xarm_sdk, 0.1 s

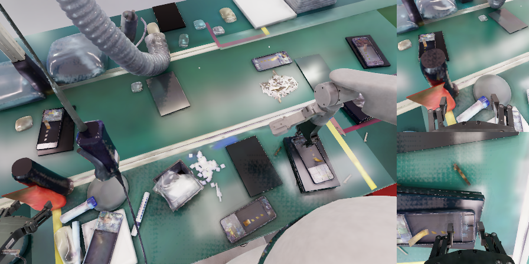R 352 -351 65, -2 -4 -100, 100 -5 -2, 38. L 359 436 212, 77 -30 -57, -35 -94 2, 70. Camera 131 100 789, 44 -15 -89, -33 -94 0
right.set_servo_cartesian([351.7, -350.5, 65.0, -179.0, 2.6, 87.3])
right.set_gripper_position(462)
left.set_servo_cartesian([358.8, 436.3, 212.3, 178.3, -55.3, -19.1])
left.set_gripper_position(850)

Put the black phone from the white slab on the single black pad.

right.set_servo_cartesian([354.8, -374.2, 104.5, -179.9, 2.4, 87.2])
right.set_gripper_position(476)
